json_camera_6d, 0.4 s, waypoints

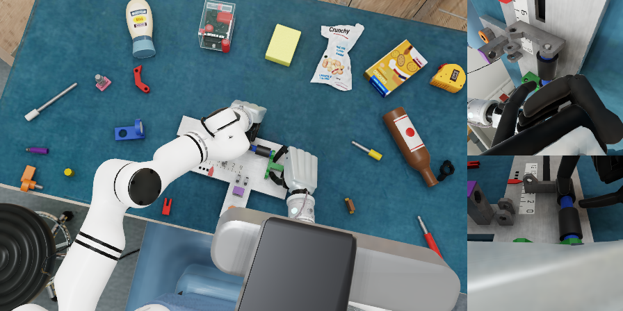R 102 29 1110, -73 -9 68, 30 -94 19, 25, tips -30 81 134, -35 121 133, -30 80 72, -46 83 67, -64 89 60. L 44 -31 1098, 32 77 55, 24 -63 74, 24, tips 34 81 133, 39 121 132, 32 81 71, 49 85 65, 65 90 57. Camera 1125, 0 -19 -98
{"right": {"position": [0.102, 0.029, 1.110], "rotation": [-0.621, -0.341, -0.706, 0.296, -0.936, 0.192], "gripper": 0.025, "thumb": [-0.030, 0.081, 0.134], "index": [-0.035, 0.121, 0.133], "middle": [-0.030, 0.080, 0.072], "ring": [-0.046, 0.083, 0.067], "little": [-0.064, 0.089, 0.060]}, "left": {"position": [0.044, -0.031, 1.098], "rotation": [-0.917, 0.110, 0.383, 0.236, -0.626, 0.744], "gripper": 0.024, "thumb": [0.034, 0.081, 0.133], "index": [0.039, 0.121, 0.132], "middle": [0.032, 0.081, 0.071], "ring": [0.049, 0.085, 0.065], "little": [0.065, 0.090, 0.057]}}

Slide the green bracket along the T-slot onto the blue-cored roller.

{"right": {"position": [0.102, 0.030, 1.110], "rotation": [-0.621, -0.340, -0.707, 0.294, -0.936, 0.192], "gripper": 0.028, "thumb": [-0.030, 0.081, 0.134], "index": [-0.035, 0.121, 0.133], "middle": [-0.030, 0.080, 0.072], "ring": [-0.046, 0.083, 0.067], "little": [-0.064, 0.089, 0.060]}, "left": {"position": [-0.013, -0.060, 0.979], "rotation": [-0.894, 0.116, 0.432, 0.219, -0.728, 0.650], "gripper": 0.030, "thumb": [0.034, 0.081, 0.133], "index": [0.039, 0.120, 0.131], "middle": [0.032, 0.081, 0.071], "ring": [0.049, 0.085, 0.065], "little": [0.065, 0.090, 0.057]}}
